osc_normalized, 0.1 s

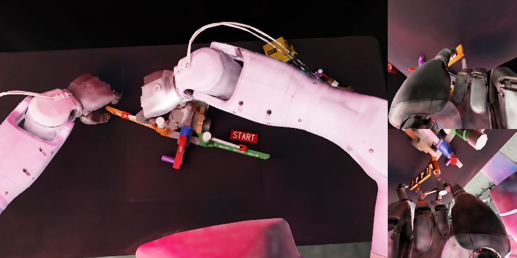R 422 80 186, -15 9 -98, -40 -91 -3, 16, tips -49 -76 197, -45 -100 197, -28 -75 101, -8 -76 93, 11 -84 84. L 504 220 70, 1 -2 -100, 88 -48 2, 27, tips -48 77 195, -46 114 194, -28 79 97, -7 80 91, 12 87 82. Camera 240 24 946, 20 -2 -98, -11 -99 0

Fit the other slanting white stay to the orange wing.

[0.000, 0.000, 0.000, 0.000, 0.000, 0.000, 1.00, 0.000, 0.000, 0.000, 0.000, 0.000, 0.000, 0.000, 0.000, 0.000, 0.000, 0.000, 0.000, 0.000, 0.000, 0.000, 0.000, -0.003, -0.007, -0.001, -0.012, -0.004, 0.68, 0.012, 0.024, -0.009, 0.010, -0.028, -0.010, 0.000, 0.000, 0.000, 0.000, 0.000, 0.000, 0.000, 0.000, 0.000]
